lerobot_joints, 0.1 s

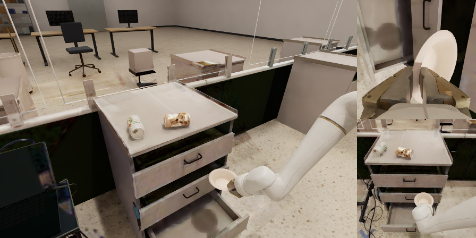R joints -6 24 58 128 -86 52 30, 502 -67 510, 64 -5 -77, 77 -6 64, 4. Camera 129 490 1244, 71 -49 -50, -57 -82 0
{"j1.pos": -5.5, "j2.pos": 23.9, "j3.pos": 57.7, "j4.pos": 128.0, "j5.pos": -85.5, "j6.pos": 52.4, "j7.pos": 29.5, "grip.pos": 2}

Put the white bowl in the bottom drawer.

{"j1.pos": -5.2, "j2.pos": 28.7, "j3.pos": 58.1, "j4.pos": 128.6, "j5.pos": -89.7, "j6.pos": 54.7, "j7.pos": 32.7, "grip.pos": 2}
